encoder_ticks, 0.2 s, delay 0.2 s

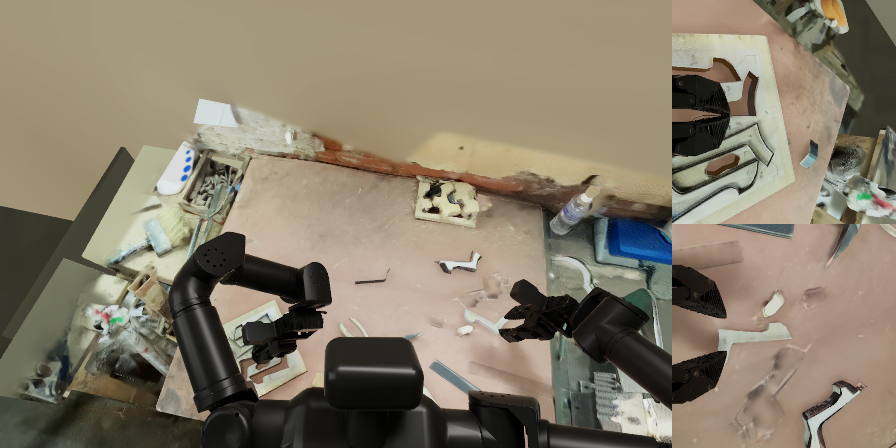R joints -21 -118 46 -127 -58 22 33, 301 -404 73, 17 29 -94, 86 -52 -1, 39. L joints 75 151 45 -115 -12 -78 -79, 195 285 39, -18 59 -79, 96 30 0, 2. Camera -22 36 1176, 49 3 -87, 4 -100 -1
1810,710,2568,604,1386,2294,2428,39,2907,3770,2560,736,1906,1155,1148,2

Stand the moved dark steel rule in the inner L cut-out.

1810,710,2568,604,1386,2294,2428,40,2903,3760,2553,745,1888,1155,1176,0
